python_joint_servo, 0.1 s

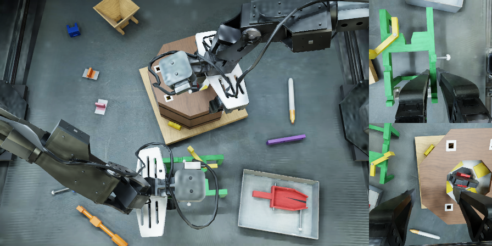R joints -6 5 13 8 57 -27, 15 -48 136, -8 26 -96, 94 33 1, 62. L joints -26 18 13 23 36 -47, -173 15 67, 2 -47 -88, -100 -6 0, 10. Camera -247 -8 722, 33 1 -94, 0 -100 0
right.servo_j([-0.106, 0.083, 0.232, 0.136, 0.991, -0.476])
right.gripper.move(0.062)
left.servo_j([-0.457, 0.315, 0.234, 0.409, 0.620, -0.819])
left.gripper.move(0.010)

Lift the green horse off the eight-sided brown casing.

right.servo_j([-0.101, 0.128, 0.263, 0.138, 0.948, -0.478])
left.servo_j([-0.464, 0.320, 0.236, 0.406, 0.619, -0.818])
left.gripper.move(0.000)
